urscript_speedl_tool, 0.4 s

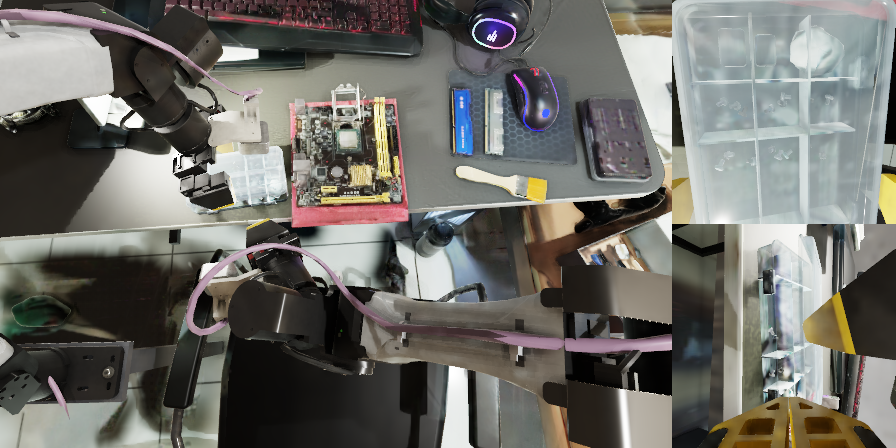R -110 506 141, -49 40 77, -7 -90 42, 0. L -168 517 237, 27 95 -16, 17 -21 -96, 92. Camera 559, 1 96 28, 100 -1 0

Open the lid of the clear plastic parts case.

speedl(in_tool([0.000, 0.000, 0.000, 0.00, 0.00, 0.00]), a=5) # right
rq_move(255) # right
speedl(in_tool([0.001, -0.003, -0.005, -0.12, -0.01, -0.03]), a=5) # left
rq_move(20) # left
